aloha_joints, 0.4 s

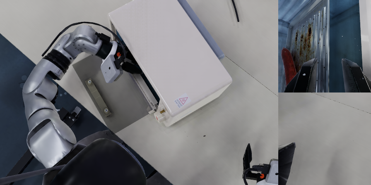R joints -16 -44 -13 2 20 26 47, 345 -223 77, 77 53 -36, 58 -82 3, 82. L joints -21 52 -1 24 -3 -56 -64, 287 157 85, 37 -81 -46, -62 15 -77, 25. Camera 69 -39 919, 19 18 -97, 69 -73 0
[-0.366, 0.914, -0.014, 0.411, -0.059, -0.983, -1.117, 0.30, -0.285, -0.763, -0.229, 0.032, 0.355, 0.448, 0.822, 1.00]

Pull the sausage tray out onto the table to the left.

[-0.376, 0.910, -0.019, 0.416, -0.044, -0.984, -1.115, 0.31, -0.285, -0.763, -0.229, 0.032, 0.355, 0.448, 0.822, 1.00]
